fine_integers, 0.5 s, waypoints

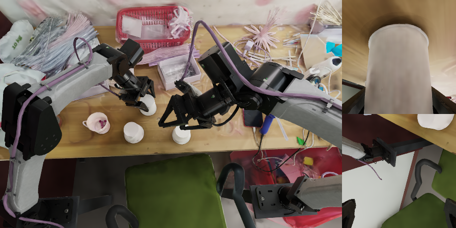R 201 -29 241, -24 76 -61, 12 -60 -79, 88. L 347 48 57, -25 -48 -84, 91 -42 -3, 56. Camera 57 0 707, 35 -4 -94, -6 -100 3
20090,-2868,24126,-22131,-2681,2089,8841,34655,4808,5695,23304,15022,-7131,5566

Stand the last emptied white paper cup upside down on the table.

20092,-2867,24122,-22131,-2685,2087,8960,34749,4820,4507,23297,14962,-6966,7067
